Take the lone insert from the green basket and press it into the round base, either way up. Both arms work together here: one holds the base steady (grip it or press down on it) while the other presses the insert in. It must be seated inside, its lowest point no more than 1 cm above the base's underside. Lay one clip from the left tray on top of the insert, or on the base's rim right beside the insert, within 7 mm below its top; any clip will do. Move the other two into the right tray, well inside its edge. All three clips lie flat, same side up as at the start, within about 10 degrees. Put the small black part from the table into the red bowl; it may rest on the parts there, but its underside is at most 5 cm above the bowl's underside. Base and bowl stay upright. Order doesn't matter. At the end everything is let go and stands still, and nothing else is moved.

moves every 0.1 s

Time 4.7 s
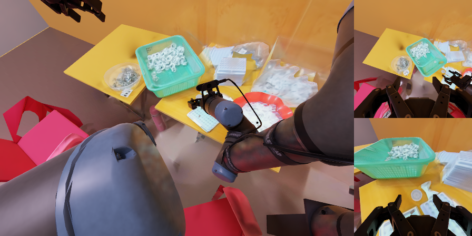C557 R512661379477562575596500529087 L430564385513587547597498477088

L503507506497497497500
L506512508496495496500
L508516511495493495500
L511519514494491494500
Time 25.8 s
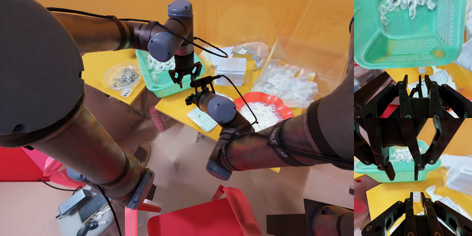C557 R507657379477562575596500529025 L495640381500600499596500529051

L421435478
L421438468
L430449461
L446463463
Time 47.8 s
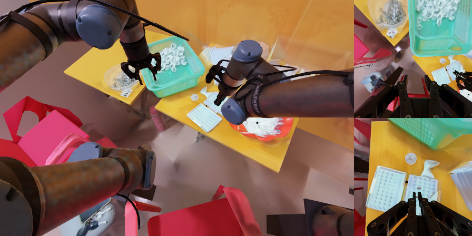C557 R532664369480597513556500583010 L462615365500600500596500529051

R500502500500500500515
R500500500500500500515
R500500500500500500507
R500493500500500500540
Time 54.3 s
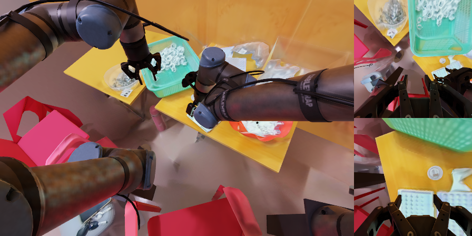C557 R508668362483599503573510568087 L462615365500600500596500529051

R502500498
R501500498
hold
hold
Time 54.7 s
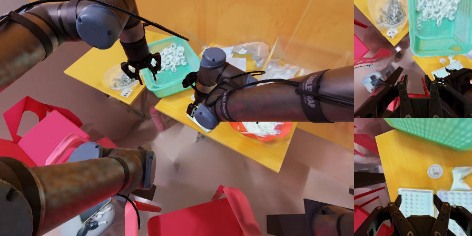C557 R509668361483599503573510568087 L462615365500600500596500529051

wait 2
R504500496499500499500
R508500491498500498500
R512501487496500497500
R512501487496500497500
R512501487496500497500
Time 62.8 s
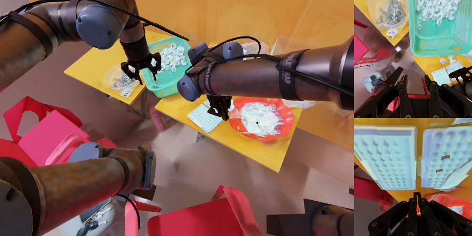C557 R539663346536585461574500567007 L462615365500600500596500529051

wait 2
R496477504503500502493
R492436508507500506493
R491419509509500508493
R495446505506500506493
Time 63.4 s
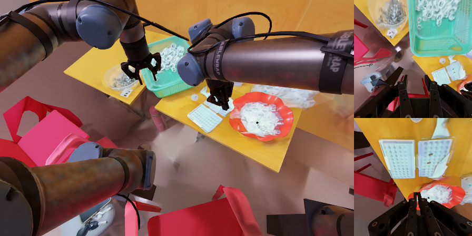C557 R537643348530589467574500567007 L462615365500600500596500529051

R499484501
hold
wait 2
R509506499
R530520498
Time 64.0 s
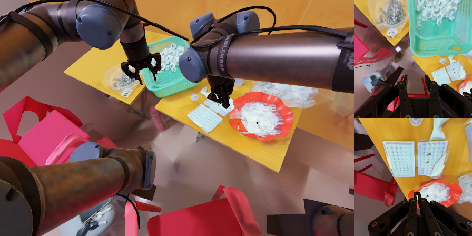C557 R538642348529590468574500567007 L462615365500600500596500529051

R555536495
R572546490
R570543486
R552530487
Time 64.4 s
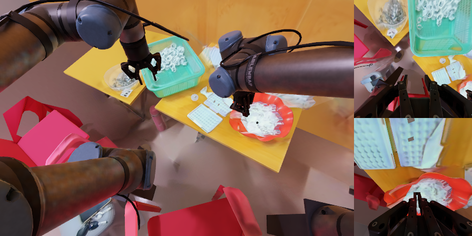C557 R561657345529590468574500567007 L462615365500600500596500529051

R525514493
R507504498
hold
hold
hold
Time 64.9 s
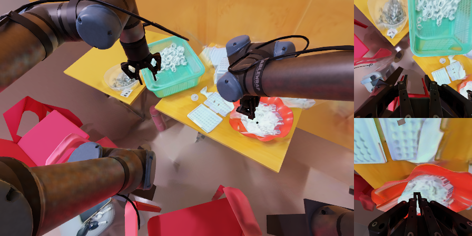C557 R565659344529590468574500567007 L462615365500600500596500529051

R501500500500500499515
R501500500500500499515
R501500500499500499515
R499500500500500500506
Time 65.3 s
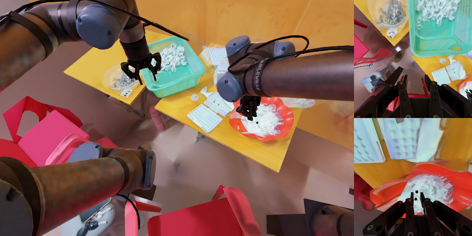C557 R565659343530590467574500567022 L462615365500600500596500529051

R499494500
R499487501
R500489500
R499494501
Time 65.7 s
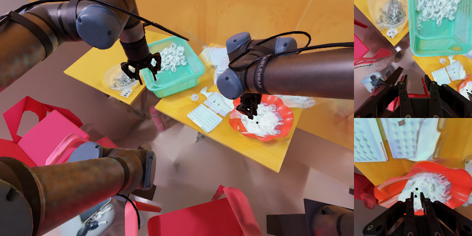C557 R565656344530590468574500567022 L462615365500600500596500529051

hold
hold
R497491503
R491470510
R485444517
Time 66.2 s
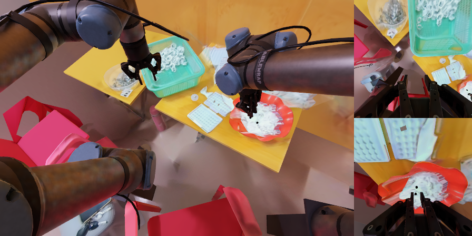C557 R563650345530590468574500567022 L462615365500600500596500529051

R483427519
R487427514
R492446508
R497473503
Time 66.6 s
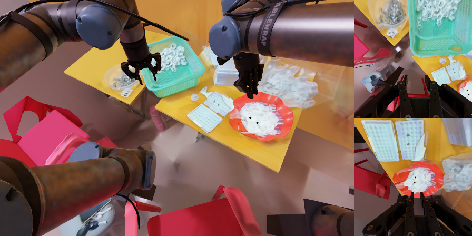C557 R559628350530590468574499567022 L462615365500600500596500529051

R499492501
hold
hold
hold
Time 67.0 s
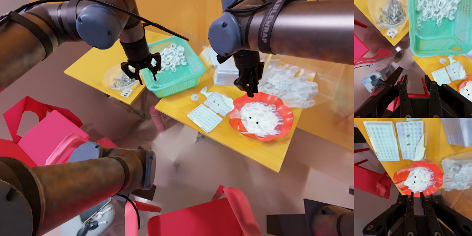C557 R559627350530590468574499567022 L462615365500600500596500529051

hold
hold
hold
hold
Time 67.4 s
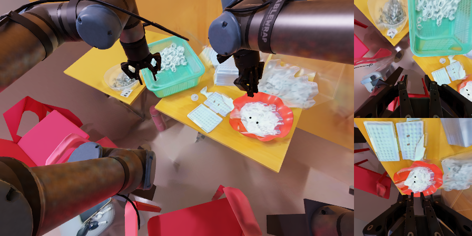C557 R559627350530590468574499567022 L462615365500600500596500529051

hold
hold
hold
hold
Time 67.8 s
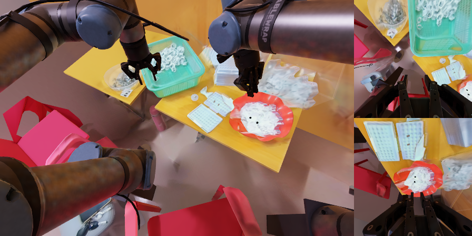C557 R559627350530590468574499567022 L462615365500600500596500529051

done
